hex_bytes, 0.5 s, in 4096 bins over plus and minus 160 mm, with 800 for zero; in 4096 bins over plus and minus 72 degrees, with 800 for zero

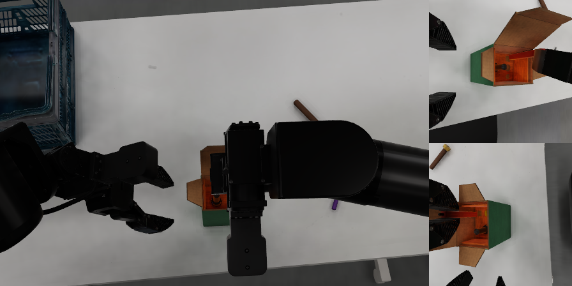R 34 738 251, -1 96 28, -100 0 -4, 9. L -87 808 230, 57 82 3, 4 1 -100, 60. Camera 905, 0 92 39, 100 0 0

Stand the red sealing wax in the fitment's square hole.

81B7FF864800800800FFF800800800800800800695
